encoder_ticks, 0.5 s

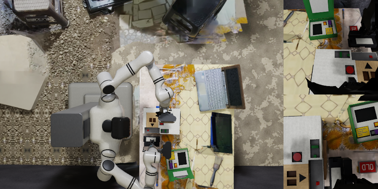R joints 71 67 -117 -111 -80 -102 264, 246 -146 114, 0 1 -100, -3 -100 -1, 22. L joints -69 -66 126 94 74 70 -150, 313 23 121, 0 -47 -88, -100 1 0, 0. Camera 201 215 1998, -1 -3 -100, 100 0 -1
2857,2811,713,787,1133,891,5052,22,1265,1293,3477,3119,2886,2849,337,0

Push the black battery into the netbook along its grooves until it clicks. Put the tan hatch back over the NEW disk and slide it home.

2857,2811,713,787,1133,891,5052,7,1291,1282,3453,3108,2892,2855,354,0
